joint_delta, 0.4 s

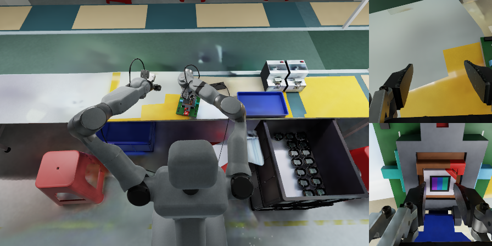R joints -141 -86 94 50 0 30 -69, 672 -24 65, 25 -7 -97, 23 97 -1, 35. L joints 102 58 -59 -92 -146 25 -15, 668 203 219, 59 -12 -80, -22 -98 -1, 60. Camera -160 26 1257, 47 -1 -88, -2 -100 0

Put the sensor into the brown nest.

R496498498498495498504488 L500500500500500500500501
